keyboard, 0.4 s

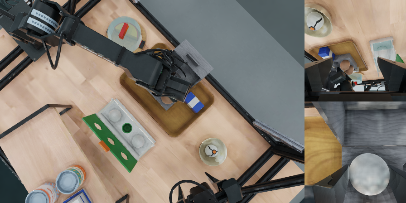R 51 688 143, 30 92 27, 68 0 -74, 43. L 118 569 -193, -21 87 45, -90 0 -43, 79. Camera 732, 0 100 7, 100 0 0

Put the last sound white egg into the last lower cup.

R> a1 r32 e2 x7
